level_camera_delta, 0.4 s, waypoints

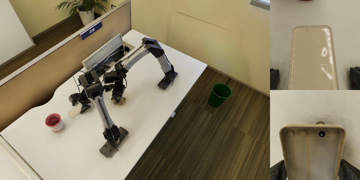R -112 1058 700, -5 92 -38, 17 38 91, 52. L -392 1082 641, -50 67 -55, -72 3 70, 81. Camera 1095, 0 81 59, 100 0 0

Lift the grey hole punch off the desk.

R496449503491507498489 L505479527526507500501
